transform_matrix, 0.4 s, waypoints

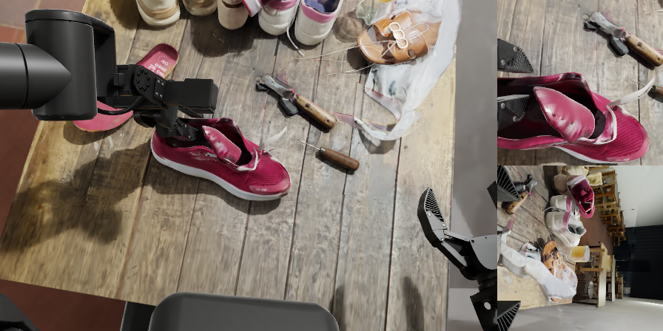R 372 -328 217, 93 27 -27, 27 -96 -2, 108. L 432 117 72, 16 -41 -90, -99 -7 -14, 29. Camera 144 30 859, 28 -4 -96, 16 -98 8
right matrix: 0.264 0.273 0.925 0.372 0.057 -0.962 0.268 -0.328 0.963 -0.018 -0.269 0.217; gripper: 0.108
left matrix: 0.000 -0.987 0.158 0.432 -0.910 -0.065 -0.409 0.117 0.415 -0.144 -0.899 0.072; gripper: 0.029

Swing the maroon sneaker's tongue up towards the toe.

left matrix: 0.130 -0.985 0.117 0.422 -0.887 -0.168 -0.430 0.139 0.443 -0.048 -0.895 0.132; gripper: 0.030
